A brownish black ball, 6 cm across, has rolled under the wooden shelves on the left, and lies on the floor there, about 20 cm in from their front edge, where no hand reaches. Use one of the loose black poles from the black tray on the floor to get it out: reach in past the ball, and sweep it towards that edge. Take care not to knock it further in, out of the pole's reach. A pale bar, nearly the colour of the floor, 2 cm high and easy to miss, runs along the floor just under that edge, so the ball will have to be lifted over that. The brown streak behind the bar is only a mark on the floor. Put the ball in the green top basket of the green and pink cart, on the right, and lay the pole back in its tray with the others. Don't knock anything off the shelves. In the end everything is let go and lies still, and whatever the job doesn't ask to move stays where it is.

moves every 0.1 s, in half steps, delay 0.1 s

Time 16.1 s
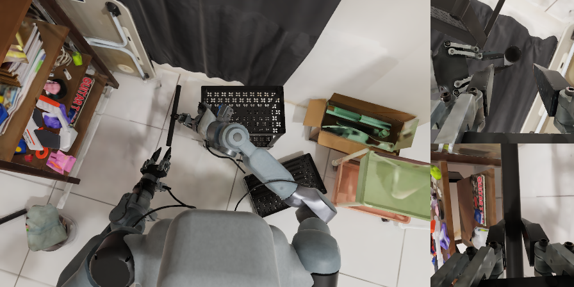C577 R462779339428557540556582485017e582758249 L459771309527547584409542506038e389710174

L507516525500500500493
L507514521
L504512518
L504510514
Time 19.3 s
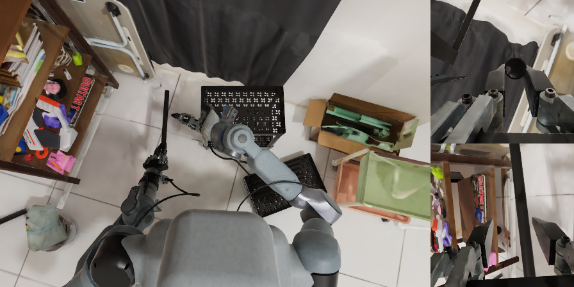C577 R466777338428557540556582485044e586757249 L453790317513548587407536494018e396727178

R513486490 L487572492495468511490
R515488492 L485570492495468511490
R515490490 L485570492497470510490
R515492490 L479570493497470510490
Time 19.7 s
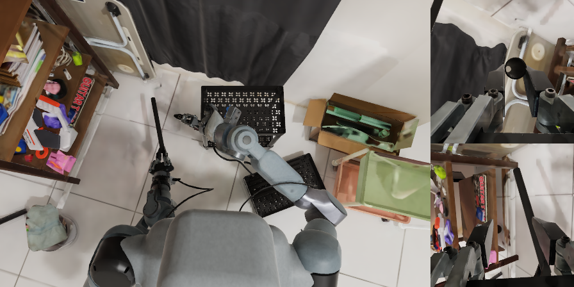C577 R468774336428556540556582486044e589755248 L449803315489550586408528472018e412739177

R517490490 L477570491495470511490
R517490492 L471566492496470513490
R515490492 L466564490496472513490e524540545
R509494493 L460562491496472513490e503538554
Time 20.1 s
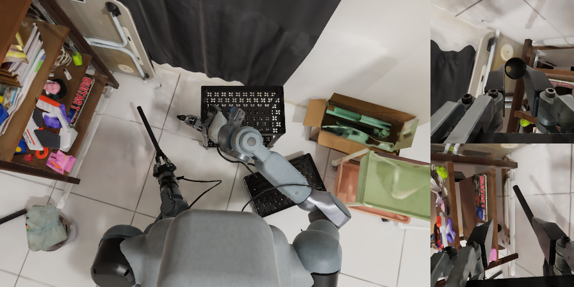C577 R471772335428556540556582486044e591755247 L443815314466550580415520452018e426748179

R503500496 L457556494498474512490
L455550492497474510490
L448550489497474510490e502526548
L438542492497476510490e483524557
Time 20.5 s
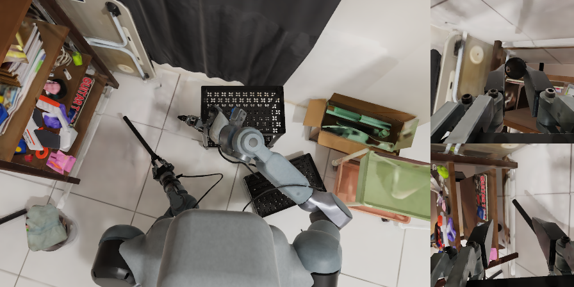C577 R472771334428556541556582486044e592755246 L435826311448548570425513435018e430754188

L441538496497480510490
L440534492497478510490
L436534488497478510490e505516538
L432532489497478510490e501516540
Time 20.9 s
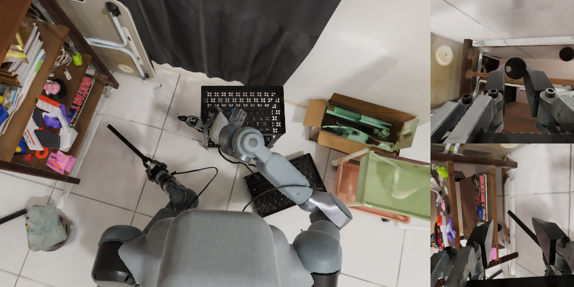C577 R472771334428556540556582486044e592755246 L423833310434545560436508424018e430758196

L436530492497480510490
L461520493499486506490
L465518495499488506490
L463518493499486506490
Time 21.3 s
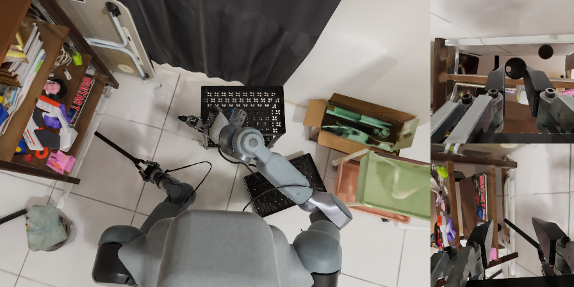C577 R472771334428556540556582486044e592755246 L413838308425542551445503417018e431761202

L461516495499486506490
L471512496499490504490
L475510495501494504490
L477508495500494502490
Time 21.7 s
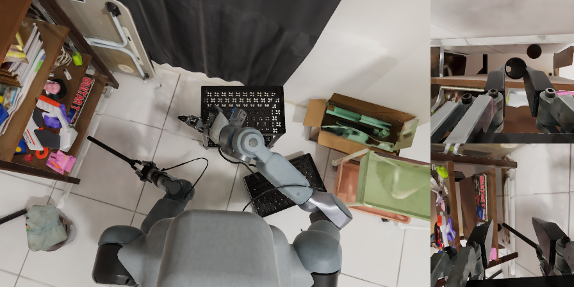C577 R472771334428556540556582486044e592755246 L407841307420539545451501413018e433762205

L479508497498494502490
L484506498500494502490
L483508496500494502490
L481508496498494502490
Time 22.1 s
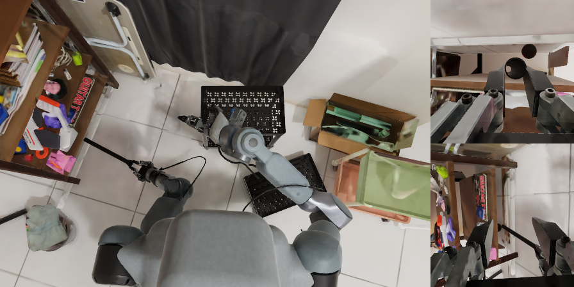C577 R472771334428556540556582486044e592755246 L404842307418538543454501411018e434763207

L484506498498494502490
L492504497
L496502497
L496500499
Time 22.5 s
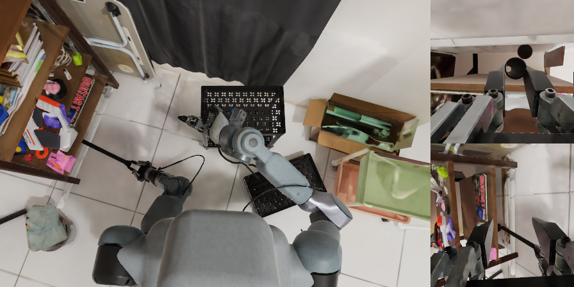C577 R472771334428556540556582486044e592755246 L402843306417538540456500410018e435764208

L496500499
L496500499
L496500499
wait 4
L479502507502494502490
L457506512503488504490
L440506518501484504490
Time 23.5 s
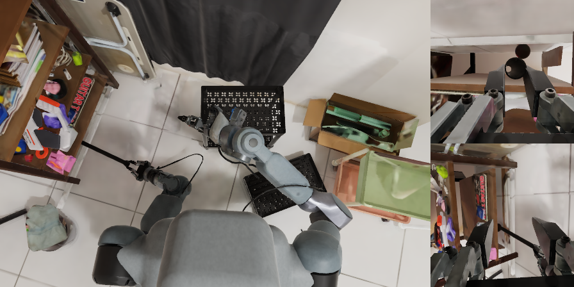C577 R472771334428556540556582486044e592755246 L399843307415537538459500409018e435764210

L438508518501484504490
L434506521501484506490
L432508519501486506490
L432506519501490504490
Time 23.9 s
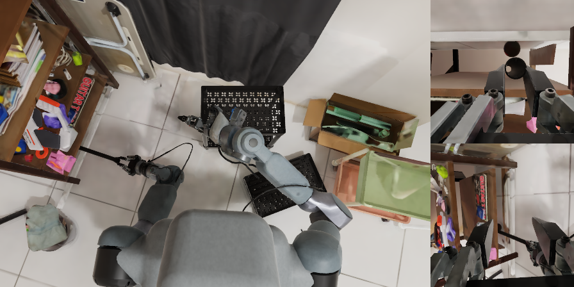C577 R472771334428556540556582486044e592755246 L387845311410534528470500405018e435765219

L432504517500492502490
L432502517
L432502519e491498521
L431502515e491498519
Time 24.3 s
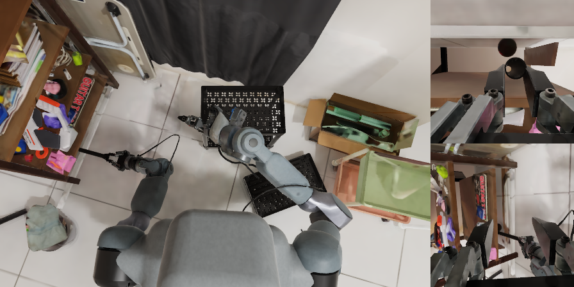C577 R472771334428556540556582486044e592755246 L374846315409533524474500403018e432765226

L431502513
L431500515
L432500517
L431502515
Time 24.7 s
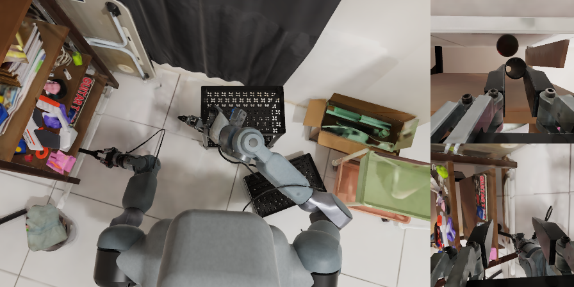C577 R472771334428556540556582486044e592755246 L361846318409533524474500403018e429764229

L431502515
L431500515
L434502517
L431502515
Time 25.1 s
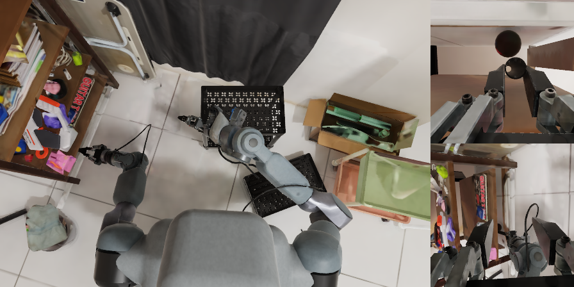C577 R472771334428556540556582486044e592755246 L348847321409533524474500403018e424763235

L431502515
L437502513
L445502511
L468510504497498496490
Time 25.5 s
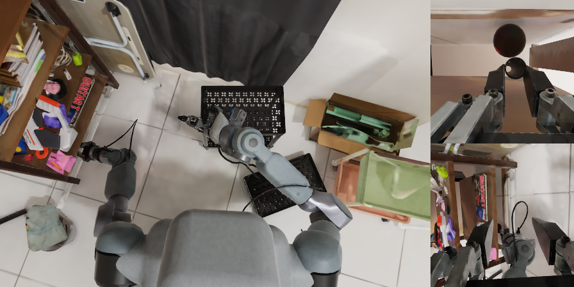C577 R472771334428556540556582486044e592755246 L335847325409533525474500403018e421761241

L488516500497498492490e506500511
L506514497497500494490
L514506496
L533504491499500494490
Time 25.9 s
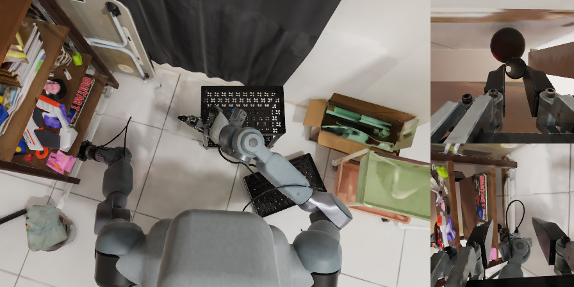C577 R472771334428556540556582486044e592755246 L333849325410536523475500403018e421761243

L547504490499502492490
L561504488499502492490
L567504485497502492490
L569504487497502492490
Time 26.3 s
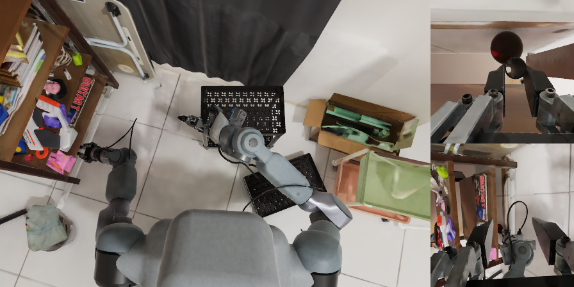C577 R472771334428556540556582486044e592755246 L341848322411540522476500403018e423762236

L569504487499502492490
L569504489499502490490
L569502487497502490490
L569502487497502492490
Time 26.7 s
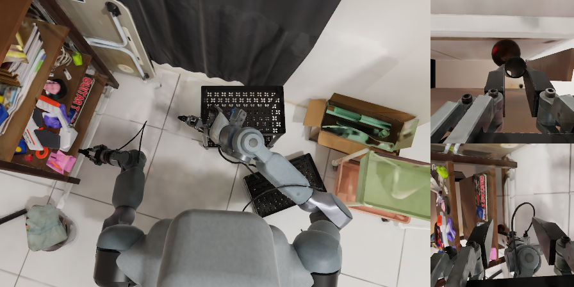C577 R472771334428556540556582486044e592755246 L353848319413544521476500403018e426764229

L569502487499504492490
L569502487499504492490e500498472
L569502485497502492490e495498476
L569502489497502492490
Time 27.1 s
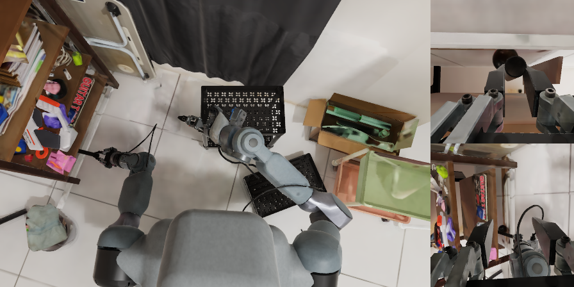C577 R472771334428556540556582486044e592755246 L365848316415549521476500403018e428764223

L567502489499502492490
L569502485499502492490
L568502483497502492490
L563502486497502492490e500498486
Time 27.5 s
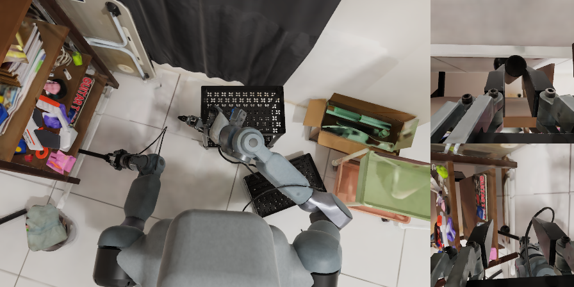C577 R472771334428556540556582486044e592755246 L377848313418553520476500403018e430764219

L557502490499502492490e496498488
L538492495504504512490
L524484495508502529490
L531496492502514518490
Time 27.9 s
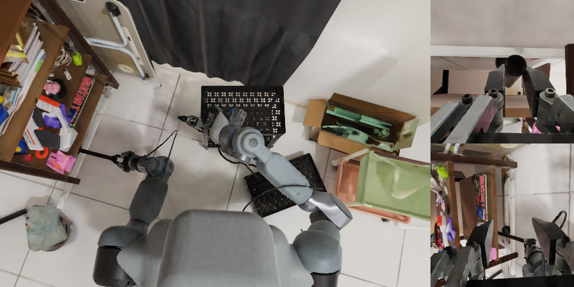C577 R472771334428556540556582486044e592755246 L386846311416549522476501403017e431764217

L533502493496526503490
L529494492498530498490
L529494494500528498490
L526494495500522498490
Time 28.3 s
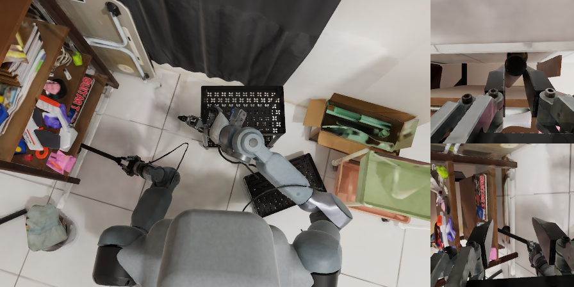C577 R472771334428556540556582486044e592755246 L391845310418546535461500408017e429763212

L520496495498516498490
L518496498498514498490
L518496498500516498490
L520498495500516498490
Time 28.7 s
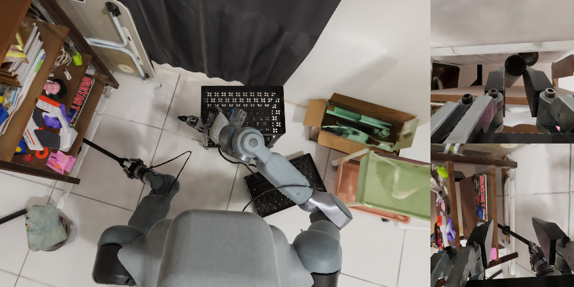C577 R472771334428556540556582486044e592755246 L395844310423547544451500413017e425761206

L520498495498516498490
L514500498498510498490
L506500499
L506500501
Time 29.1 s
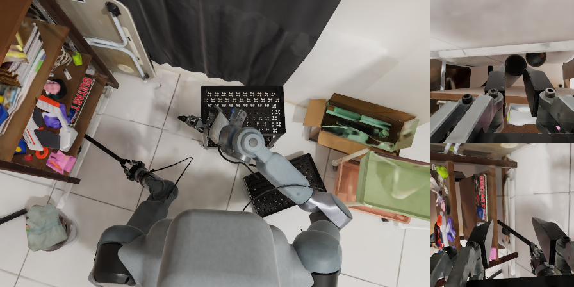C577 R472771334428556540556582486044e592755246 L397844309427547549444500417017e422759203

L506500501
L504500499
hold
hold
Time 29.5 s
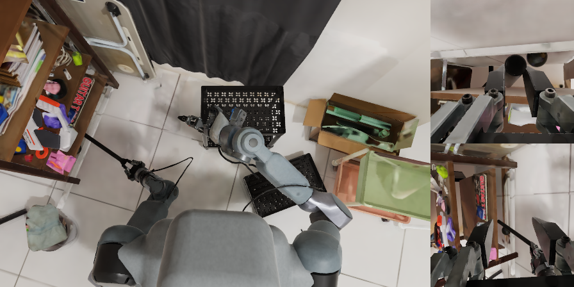C577 R472771334428556540556582486044e592755246 L397844309427548549444500417017e422759203

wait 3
L518496500500514500490
L534492499500528498490
L548486498497536496490
L555480501497538496490
L563472506499534492490
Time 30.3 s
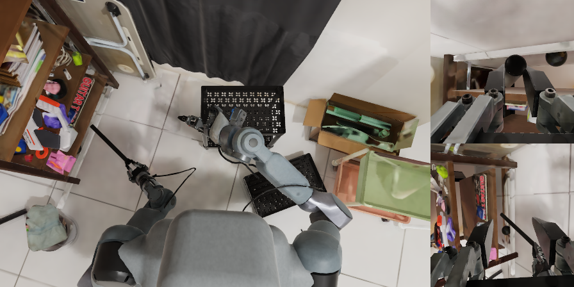C577 R472771334428556540556582486044e592755246 L403843309437549560431500428017e416754198

L566468507499528490490
L568462513500522488490
L567462515500520488490
L567462515500520488490
